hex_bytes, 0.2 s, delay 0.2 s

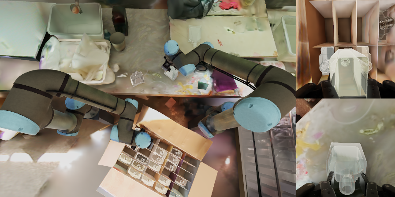R 180 910 528, 20 96 22, -75 0 66, 50. L -78 1008 29, -17 98 5, -48 -4 -88, 50. Camera 1063, 0 96 30, 100 0 0

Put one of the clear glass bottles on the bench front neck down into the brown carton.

8077FD80D800800800E248117FD892800800800E58
